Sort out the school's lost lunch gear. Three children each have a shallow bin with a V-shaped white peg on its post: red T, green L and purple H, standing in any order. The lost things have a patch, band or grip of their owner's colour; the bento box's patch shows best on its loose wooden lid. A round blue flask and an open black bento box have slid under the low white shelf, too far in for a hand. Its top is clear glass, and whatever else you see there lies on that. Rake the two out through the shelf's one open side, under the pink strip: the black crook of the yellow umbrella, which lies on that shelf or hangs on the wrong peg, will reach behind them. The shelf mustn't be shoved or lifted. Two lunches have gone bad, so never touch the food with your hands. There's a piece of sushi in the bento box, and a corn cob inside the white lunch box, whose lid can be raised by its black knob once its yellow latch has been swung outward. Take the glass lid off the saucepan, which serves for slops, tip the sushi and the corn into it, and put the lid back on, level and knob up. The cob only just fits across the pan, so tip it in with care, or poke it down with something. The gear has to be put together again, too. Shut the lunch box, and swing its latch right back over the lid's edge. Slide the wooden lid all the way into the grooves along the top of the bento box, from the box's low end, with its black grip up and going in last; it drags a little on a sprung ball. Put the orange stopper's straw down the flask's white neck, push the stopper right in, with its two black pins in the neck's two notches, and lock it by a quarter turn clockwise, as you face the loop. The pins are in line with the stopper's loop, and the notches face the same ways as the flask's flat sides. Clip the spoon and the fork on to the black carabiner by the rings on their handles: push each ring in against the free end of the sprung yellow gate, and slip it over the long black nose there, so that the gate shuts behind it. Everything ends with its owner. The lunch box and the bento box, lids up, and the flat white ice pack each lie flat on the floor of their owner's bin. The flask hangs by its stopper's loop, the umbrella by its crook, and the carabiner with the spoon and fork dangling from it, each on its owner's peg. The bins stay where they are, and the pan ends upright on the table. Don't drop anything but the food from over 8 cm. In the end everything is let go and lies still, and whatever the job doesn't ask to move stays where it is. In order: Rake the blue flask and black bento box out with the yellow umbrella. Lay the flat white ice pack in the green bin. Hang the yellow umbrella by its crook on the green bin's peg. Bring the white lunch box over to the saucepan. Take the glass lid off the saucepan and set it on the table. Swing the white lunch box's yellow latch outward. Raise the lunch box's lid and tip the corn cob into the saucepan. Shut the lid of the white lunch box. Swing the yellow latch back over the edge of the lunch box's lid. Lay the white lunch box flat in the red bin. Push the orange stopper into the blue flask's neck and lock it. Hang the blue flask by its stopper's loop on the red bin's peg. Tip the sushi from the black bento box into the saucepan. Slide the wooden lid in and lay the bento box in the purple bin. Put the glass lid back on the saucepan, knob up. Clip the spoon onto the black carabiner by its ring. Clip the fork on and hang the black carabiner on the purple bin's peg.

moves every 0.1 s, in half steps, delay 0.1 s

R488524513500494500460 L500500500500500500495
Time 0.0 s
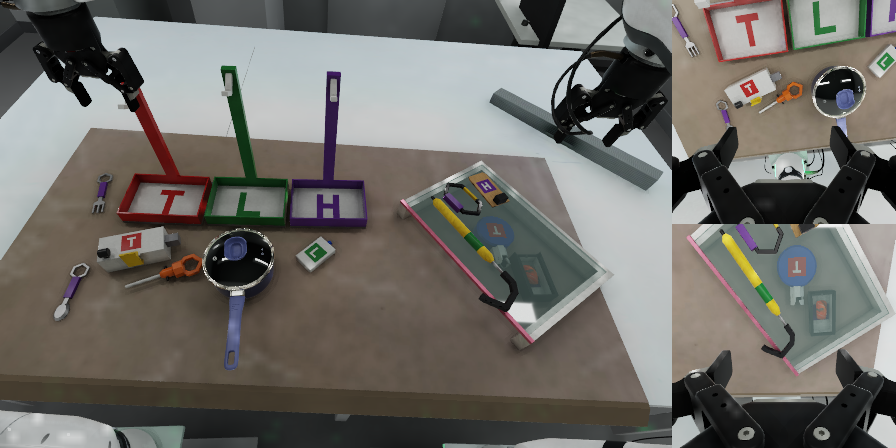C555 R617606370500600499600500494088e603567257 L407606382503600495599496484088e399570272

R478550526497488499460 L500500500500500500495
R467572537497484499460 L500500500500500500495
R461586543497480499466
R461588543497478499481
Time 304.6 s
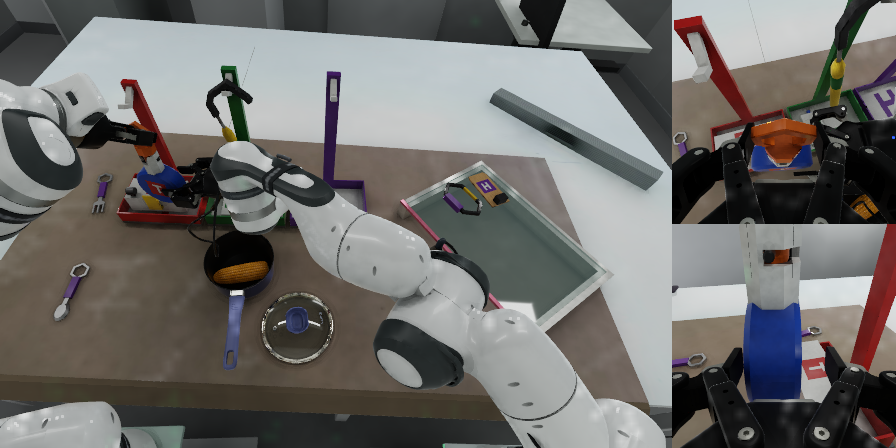C555 R408664392407527523524500597076e543623295 L406629394521571567596500471059e408571236

R493502494 L499492503
R493502494 L499494503
R495502493 L499496503
R496502495 L499498503
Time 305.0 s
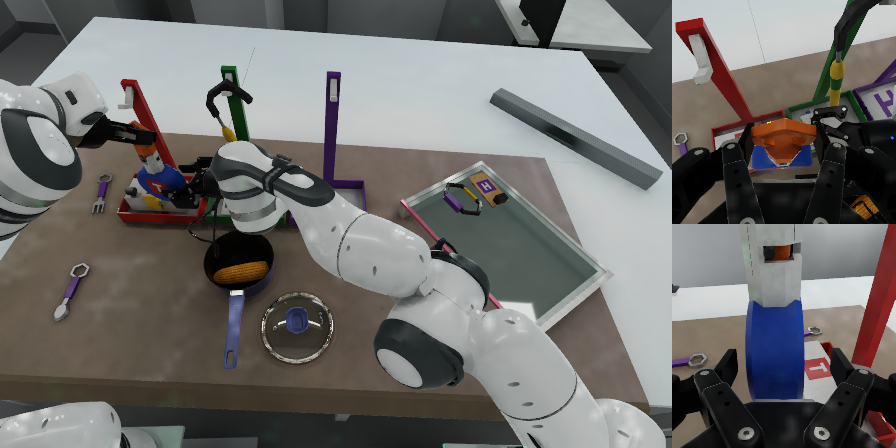C555 R408664392406527523524500597080e543623295 L407628394521571568596500470059e408571235

R497502497 L500498504
R498504501 L500498504
R501504502 L500498504
L500498504
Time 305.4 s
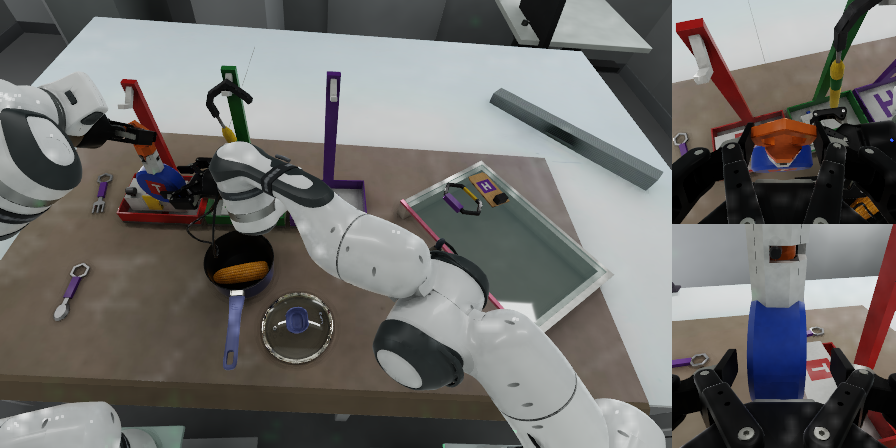C555 R408664391406527523523500597080e543623295 L407628394521571568596500470059e408571235

L500498504
R525496497 L501498504
R548488490 L501498504
R565482485
R574476479
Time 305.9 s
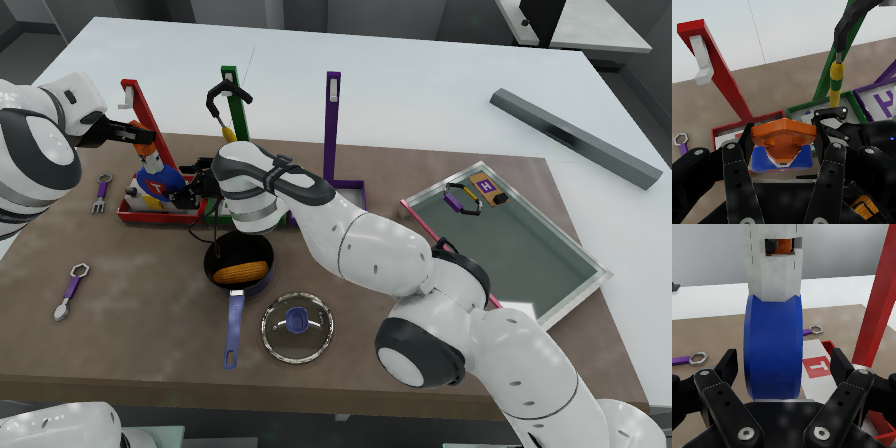C555 R409664392406527523524500597080e544622296 L406628394521570568596500471059e408571235

R572472471
R556478469
R549484465
R543490468
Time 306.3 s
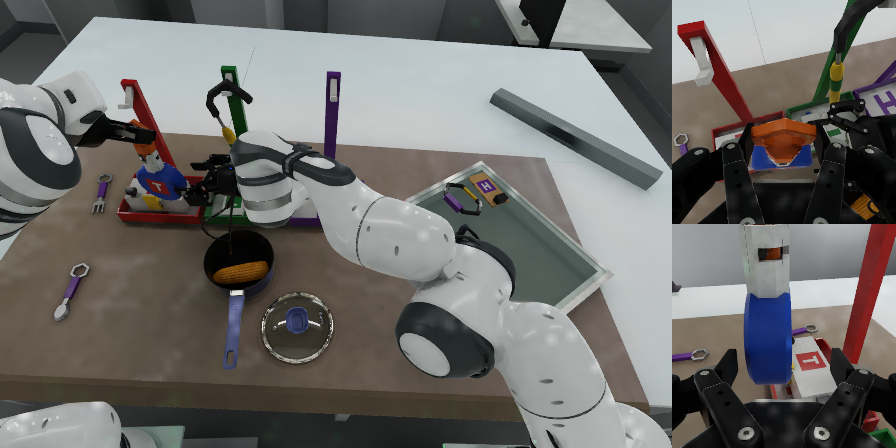C555 R417661392406527523524500597080e549613296 L407628394521570568596500470059e408571235

R540492471
R540490475
R540488477
R535488480
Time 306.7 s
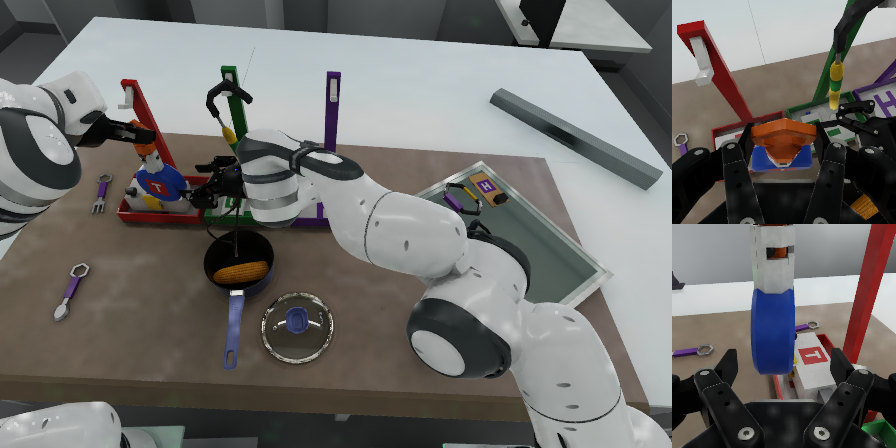C555 R420661390407528522523500597080e552609296 L407628394521570568596500470059e408571235

R535488480
R535488480
R531488481
R526488483
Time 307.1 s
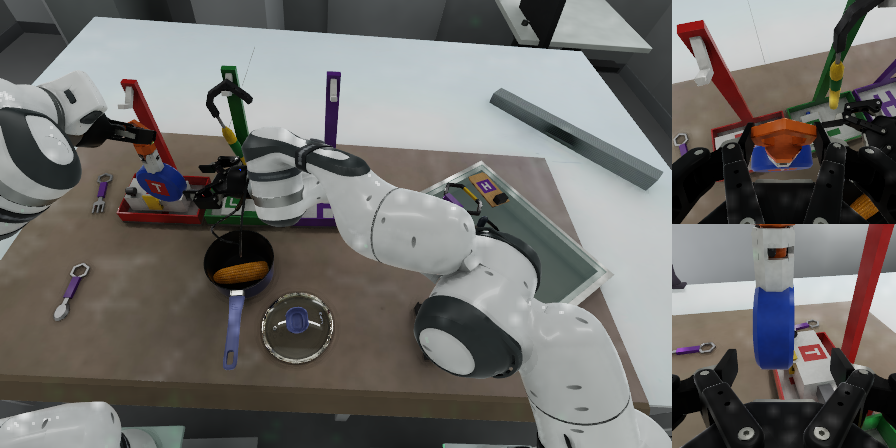C555 R422661389407528522523500597080e554606295 L407628394521570568596500470059e408571235

R522490485
R519490484
R517492484
R518492486
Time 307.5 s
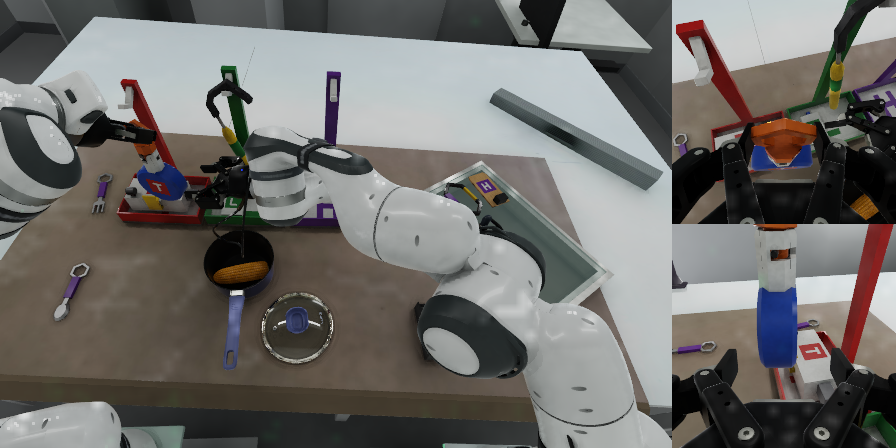C555 R423660389407528522523500597080e554605295 L407628395521571568596500470059e408571236

R516494487
R515500490
R510504492
R503506497
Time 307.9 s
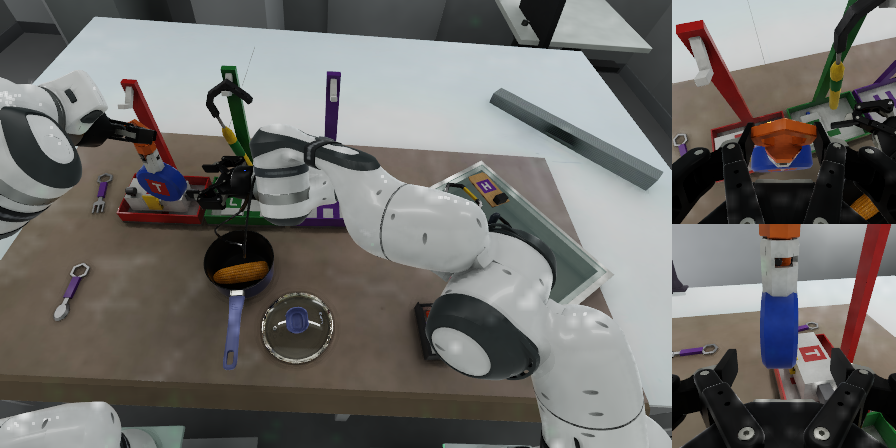C555 R425658388406527523524500597080e556602294 L407628395521571568596500470059e408571236

R497506499
R496504501
R495502504
R495502504
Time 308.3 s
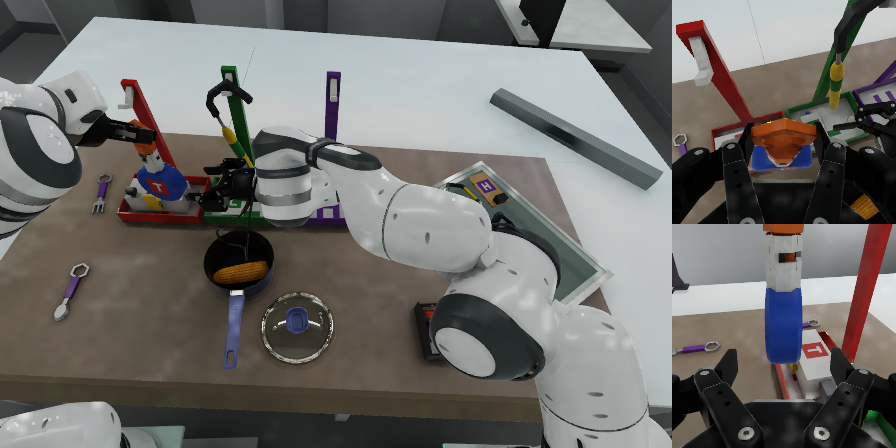C555 R426659387406527522523500597080e557601294 L407628395521571568596500470059e408571236

R496500506
R496500506
R496500506
R496500506
R496500506
R496500506
R496500506
R495502504
R495502504
R497502503
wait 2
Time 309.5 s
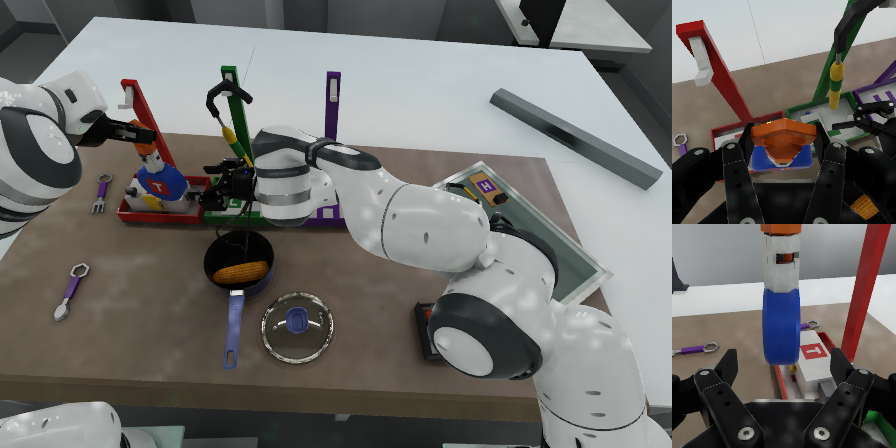C555 R425659387406527523524500597080e556602294 L407628395521571568596500470059e408571236

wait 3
R529492491 L483500507500494500490
R556486484 L469502514500488500490
R574480479 L461502520500484500490
R599478473499502496500 L454506525500478500490
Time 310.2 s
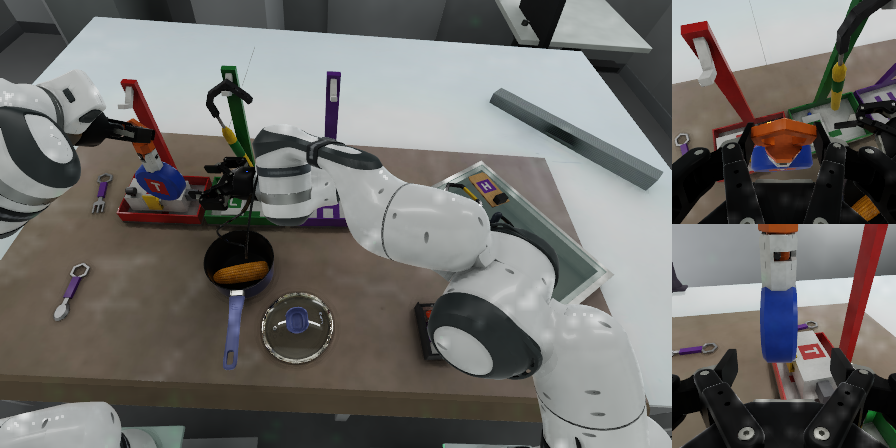C555 R427659388406526523524500597080e557601294 L405628395520570568596500472059e408571236

R616478467496504495500 L452508530500476500490
R622480460495504493500 L452508532498476501490
R625486457492506490500 L455508533497476499490
R627494458491506488500 L455506533497476499490
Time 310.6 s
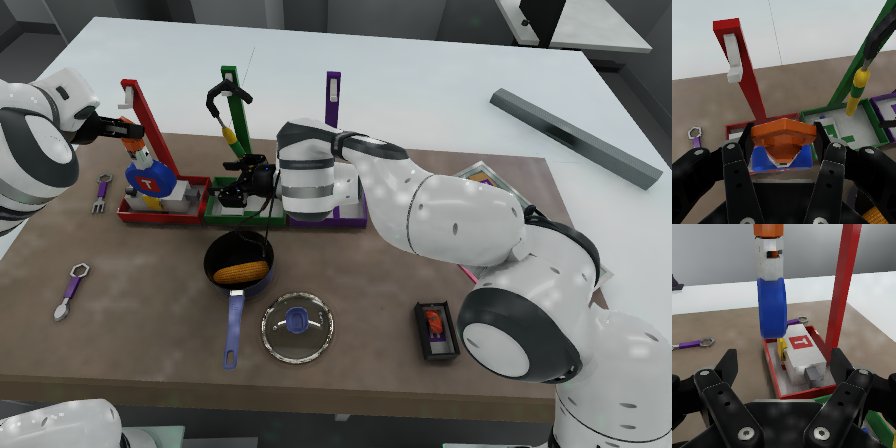C555 R439656389407528526527500596080e564593291 L399628397513570570598501481059e409570238

R628498459488508487500 L455504533499476498490
R604502463487506490500 L464504529500480500490
R604502465487508490500 L469504530500482500490
R607504466487508488500 L472506533499484498490
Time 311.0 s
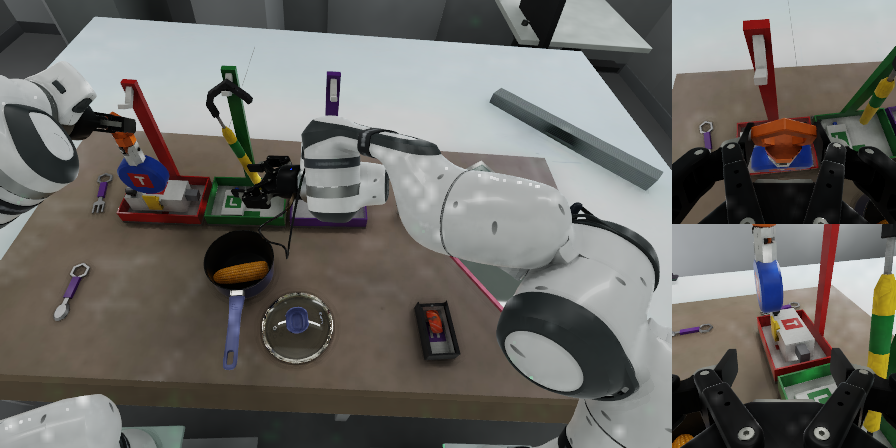C555 R453655387410532528531502595080e571585286 L393629401507570571599500489059e410570242

R618506468486510486500 L472506537499484498490
R602504470488508487500 L477504533499486498490
R606504468488508486500 L482504535500490500490
R610506467487508484500 L489504537500492500490
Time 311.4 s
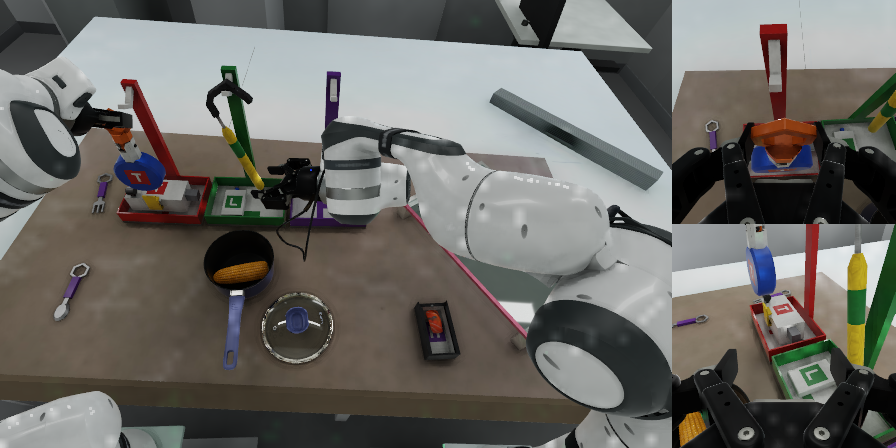C555 R464656386412536531536505593080e576580282 L390629404504570571600500494059e410569246

R621508469486510482500 L492504540500492500490
R604506469488508486500 L494504535499494498490
R608504468488508486500 L495504536499494498490
R611504466488508486500 L493504537
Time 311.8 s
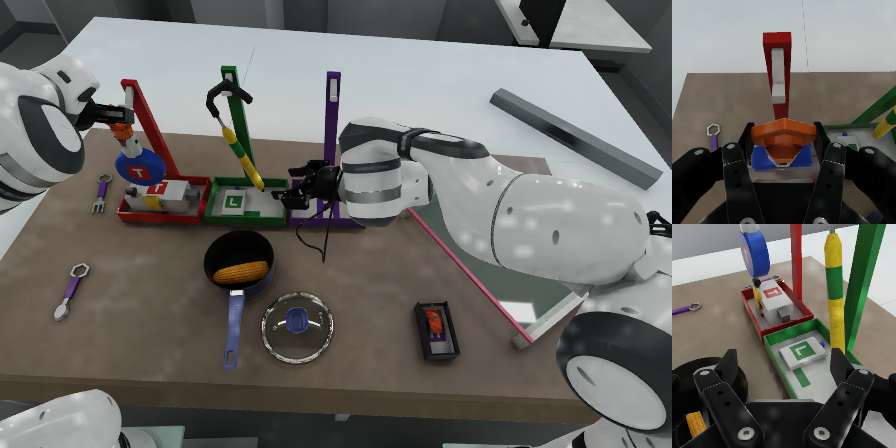C555 R476656386416542534540507591080e580576277 L390629407503570571600501495059e409569249

R620506467487510484500 L494504539
R601506468490508487500 L494502533
R605504467488510486500 L494504535
R609506465488510486500 L494504535
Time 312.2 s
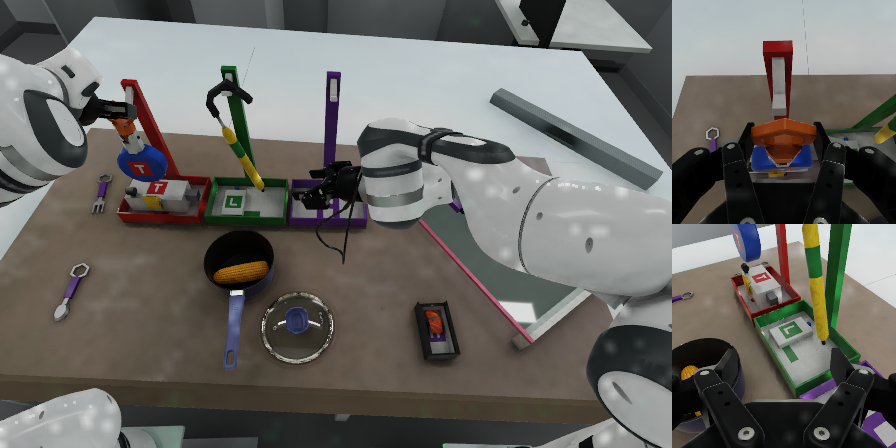C555 R488656386419547536545509589080e584573272 L389629411503570571600501495059e408569253

R618506468487512484500 L495504536
R601504468490508487500 L496504532
R605504467488510486500 L496506532
R606506464488510486500 L496508532
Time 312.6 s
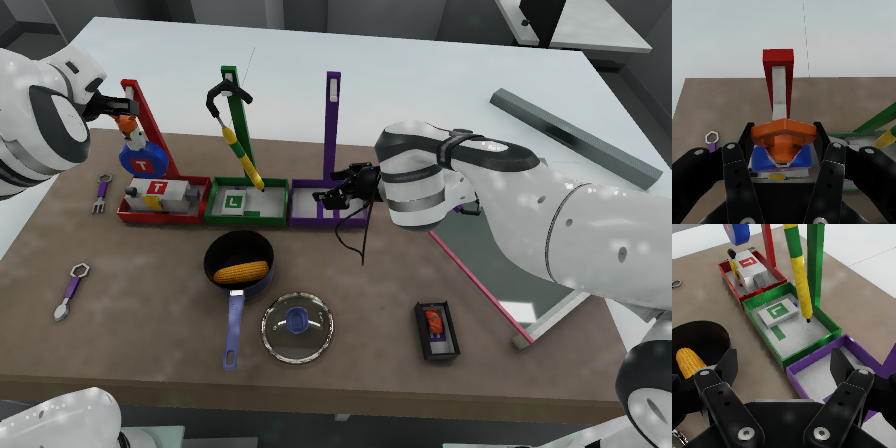C555 R500657385424553537549510586080e588571268 L389630414503570571600501496059e407569256

R617506464485512484500 L496508532
R598504465488508487500 L496506527
R602504464488510487500 L497508529
R605504462488510487500 L495508530
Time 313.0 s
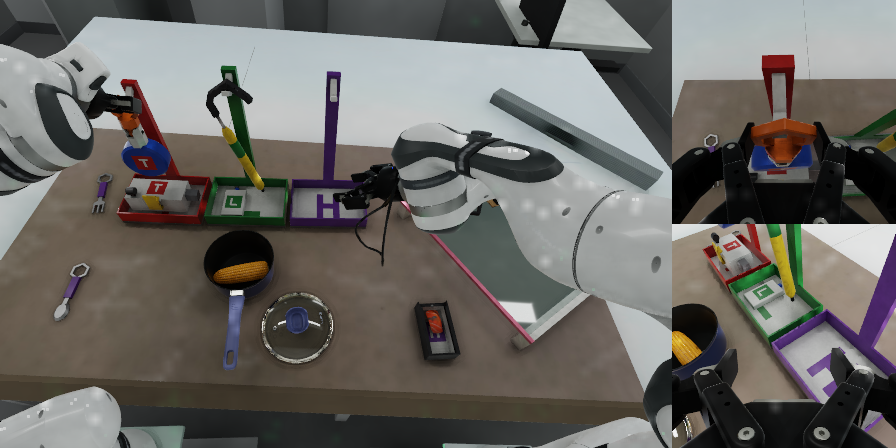C555 R513657385429558539554511583080e592569263 L389631417503571571600501496059e406569259

R614506461486510486500 L496508532
R597504461489508489500 L496508527
R598504461487508490500 L496508527
R600504460487508488500 L496510527
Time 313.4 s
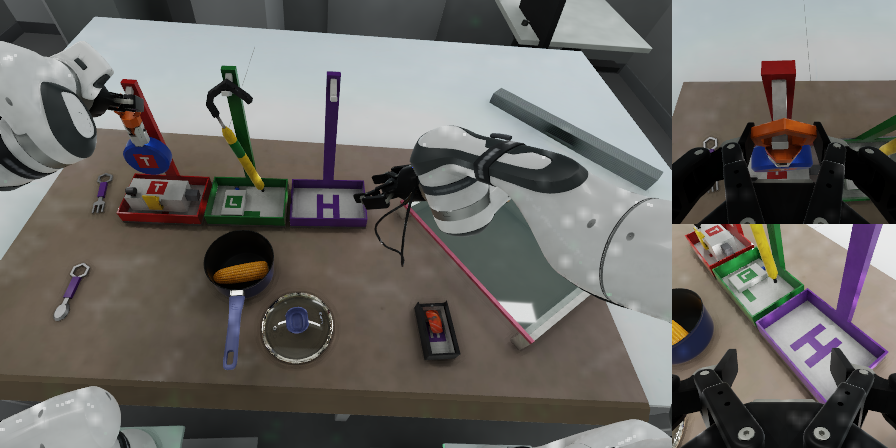C555 R525658385434563540559511580080e595568259 L389632420502571571600501496059e405569262

R611506460486510486500 L496512527
R592504461487508490500 L496510523
R595504458487510490500 L497510519
R600504458487510488500 L497508514
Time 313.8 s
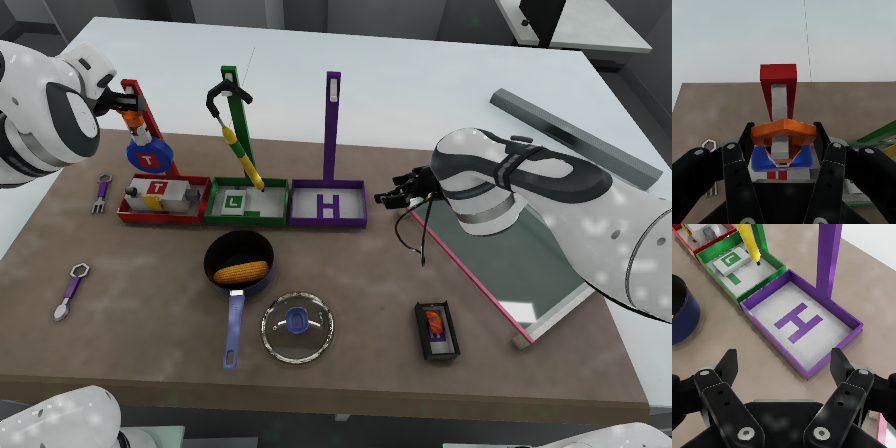C555 R537658385439568540563512577080e597567255 L389633422502571571600501496059e404569264

R608506459486512486500 L496508512
R589504458487510490500 L496508510
R591504457487510490500 L496506510
R597506457487510488500 L495506509
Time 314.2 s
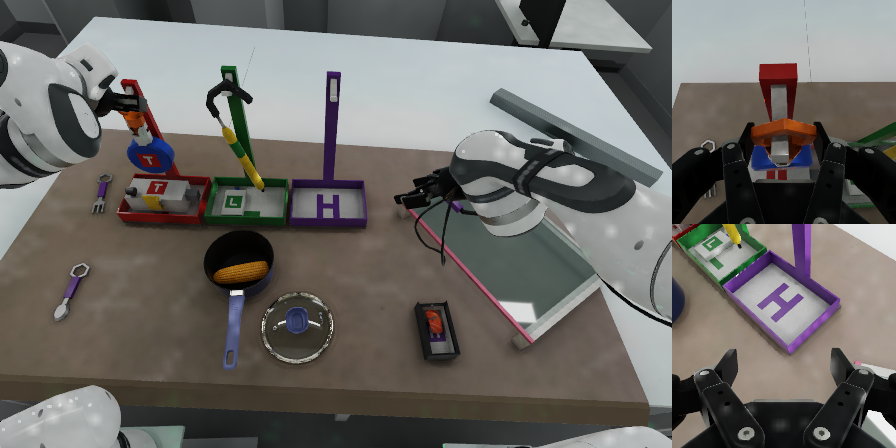C555 R550658384444572540567512573080e599567252 L389634422502571571600501496059e403569265

R608508457486512486500 L497506508
R589506458487510490500 L497506508
R591506457487510490500 L497506508
R593506458487510488500 L497504508
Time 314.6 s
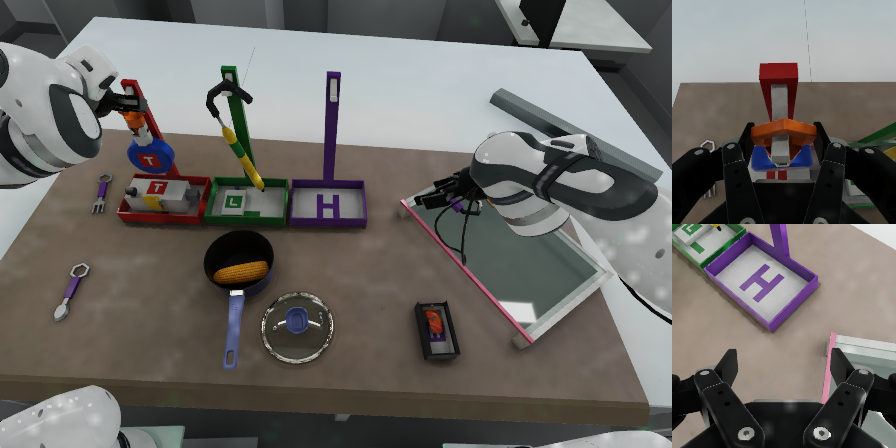C555 R562659384449576540571512569080e601566249 L389634423503571571600501496059e403569265

R604508458486512486500 L497504508
R585506459489510489500 L497504508
R587506459489510489500 L496504506
R591506457487512488500 L498502505
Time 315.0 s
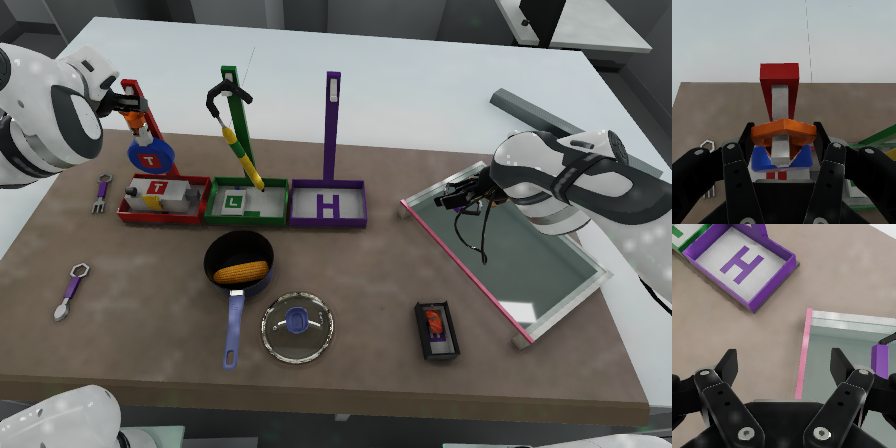C555 R574659383454580539575511566080e602566248 L389635423502570571600500497059e403569266

R603508457486514486500
R584504458487512488500
R585502459487512490500
R588502461487512488500
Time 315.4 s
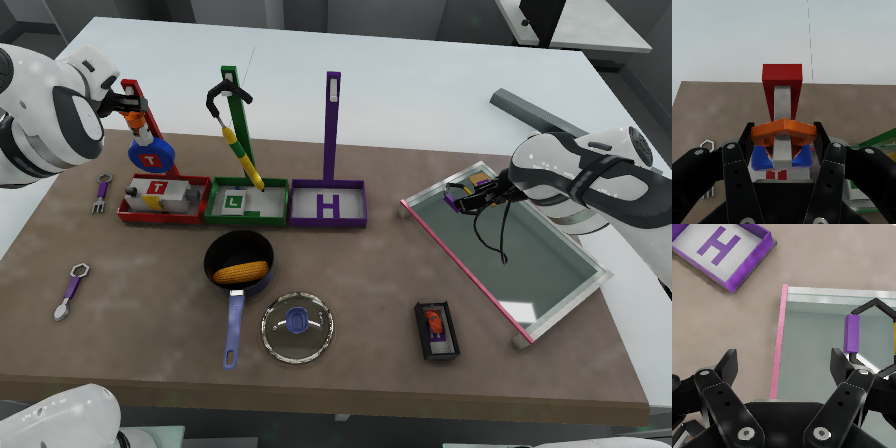C555 R587660382460584537578510561080e602566247 L389635424502570571600500498059e403569266

R599502462486512486500
R582500467489510489500
R584500468489512489500
R587500470487512488500
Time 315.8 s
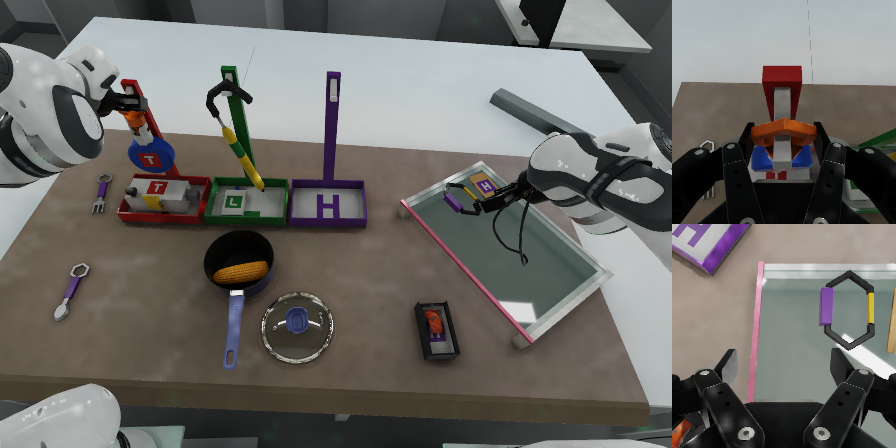C555 R599660381466587536582508557080e603566246 L389635424502570571600500498059e403569266

R600502469486514486500
R581502472487512490500
R585504475487512488500
R589506475486512486500
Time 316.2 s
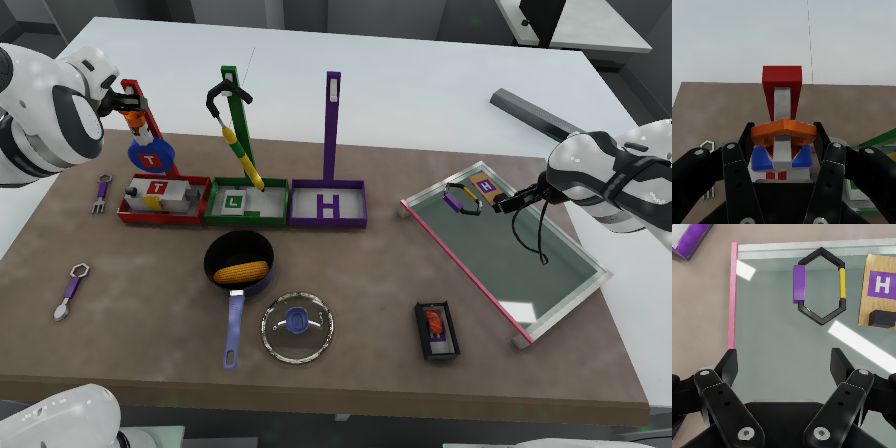C555 R610660379472590534585507553080e604566246 L389635424502570571600500498059e403569266

R601508477483514485500
R583510482485512489500
R588512482485512489500
R588514484485512489500
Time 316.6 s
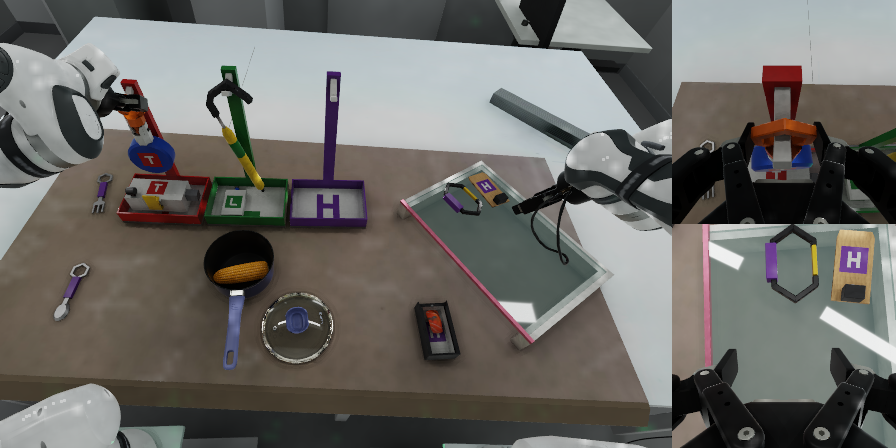C555 R622660378477592532587504549080e604566247 L389635424502570571600500498059e403569266

R592514483484512487500
R579512483487512488500
R571510483487510490500
R560510483487510490500
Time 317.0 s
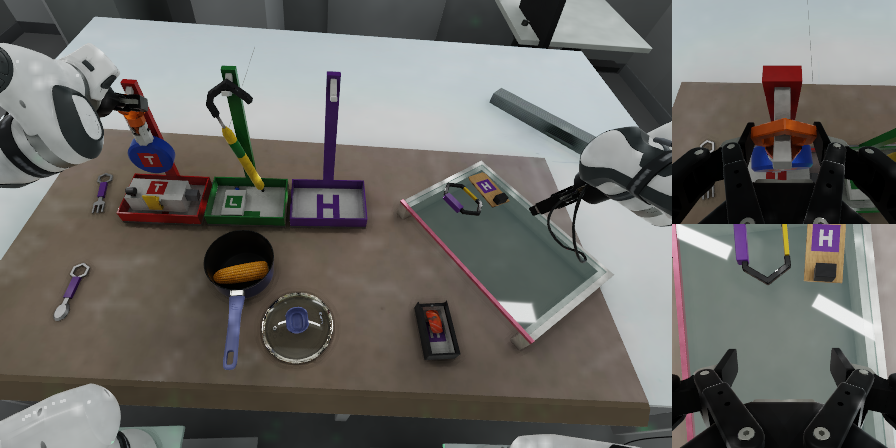C555 R633660377483594530589503545080e605566250 L389635424502570571600500498059e403569266

R553508481488508492500
R546508481488508492500
R542508481489508494500
R538508483491508493500
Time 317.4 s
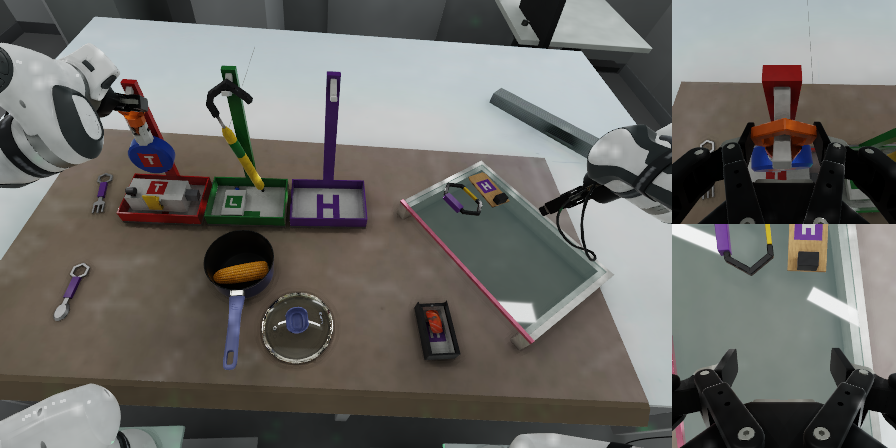C555 R639660377485595528590502543080e606567252 L389635424502570571600500498059e403569266

R536508481491506493500
R536508481491506493500
R535508480489506494500
R530508479489506494500
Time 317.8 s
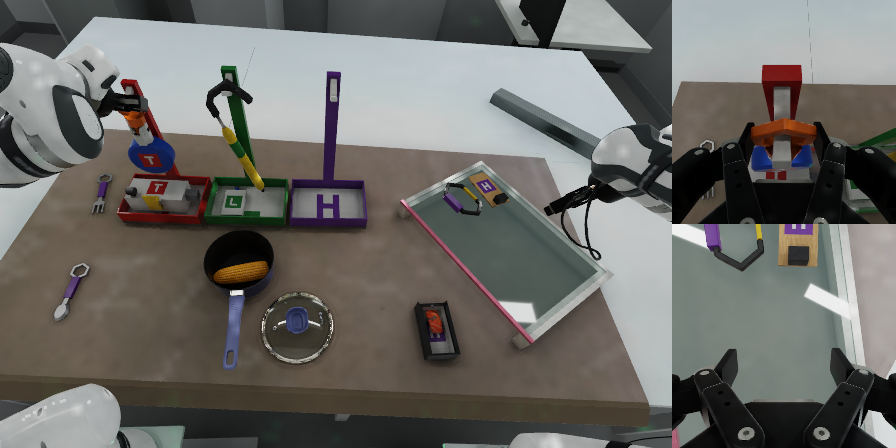C555 R642661377487595527591501541080e606567253 L389635424502570571600500498059e403569266

R525508481491506495500
R520508481491504495500
R516508481491504495500
R516508481491504495500
